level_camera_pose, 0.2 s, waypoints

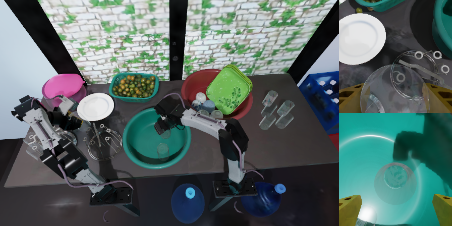R -41 855 515, -24 90 36, 83 0 56, 84. L -471 726 482, 35 79 50, 81 1 -58, 61. Camera 995, -2 82 57, 100 3 0
R490714379476590536583500556084 L382681370535579550581501442061

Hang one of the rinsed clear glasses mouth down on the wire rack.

L383685369534581548582499443021
